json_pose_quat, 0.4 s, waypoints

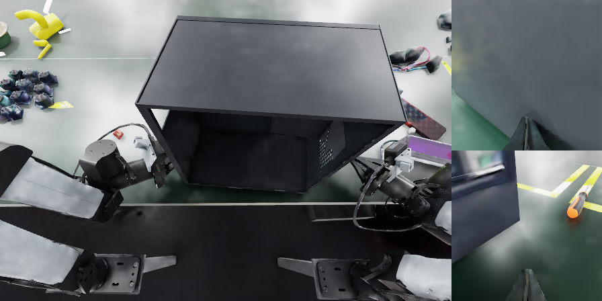R 283 -334 63, 78 56 -27, 58 -81 -2, 0. L 280 128 65, 48 -85 -25, -87 -49 -1, 0. Camera 54 6 554, 45 1 -89, 2 -100 0
{"right": {"position": [0.283, -0.334, 0.063], "rotation": [0.192, -0.760, -0.238, -0.574], "gripper": 0.000}, "left": {"position": [0.280, 0.128, 0.065], "rotation": [0.308, 0.680, -0.401, 0.531], "gripper": 0.000}}

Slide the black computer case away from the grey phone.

{"right": {"rotation": [0.192, -0.759, -0.239, -0.574]}, "left": {"position": [0.264, 0.094, 0.087], "rotation": [0.352, 0.624, -0.446, 0.537]}}
